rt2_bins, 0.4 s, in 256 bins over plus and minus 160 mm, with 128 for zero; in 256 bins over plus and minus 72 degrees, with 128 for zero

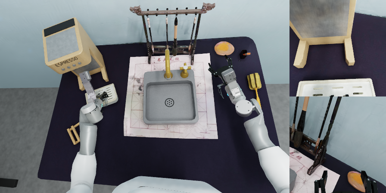R 604 -225 128, 95 30 -8, 31 -88 36, 72. L 456 400 42, 61 25 -75, 38 -92 1, 24. Camera 156 -4 860, 33 17 -93, 7 -99 -16

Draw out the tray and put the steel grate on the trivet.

0 128 128 128 128 128 128 0 122 116 128 129 130 128 166
